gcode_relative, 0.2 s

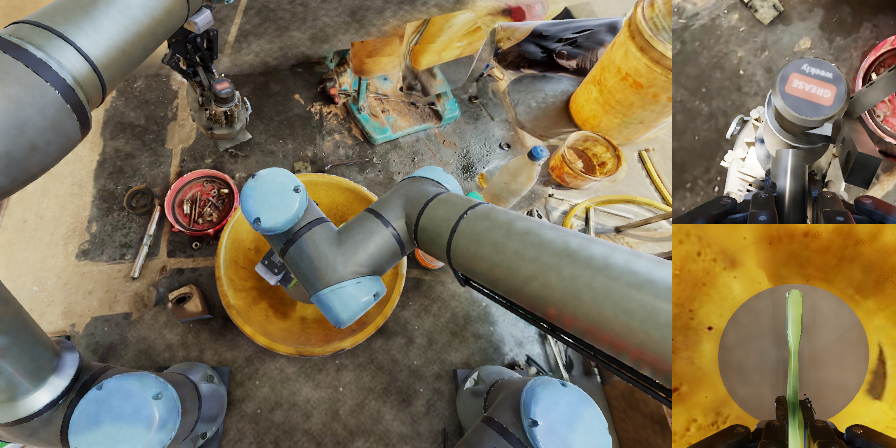R 278 53 104, 12 -9 -99, 63 77 1, 10. L 652 305 184, -12 -9 -99, -83 56 5, 21. Camera 68 14 747, 39 0 -92, 1 -100 0

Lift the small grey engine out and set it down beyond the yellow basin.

T1 G91 G1 X-1.6 Y9.2 Z-26.3 A0.0 B0.0 C0.0 S0.0
T2 G91 G1 X1.4 Y0.7 Z-16.5 A0.0 B0.0 C0.0 S0.0
